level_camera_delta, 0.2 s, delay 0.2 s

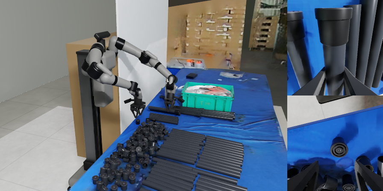R -40 754 1654, -1 100 1, 54 0 84, 54. L 192 775 1793, -11 96 -26, -40 -28 -87, 24. Camera 826, 0 34 94, 100 0 0

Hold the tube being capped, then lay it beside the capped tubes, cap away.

R500500500500500500501 L502502507501500500487
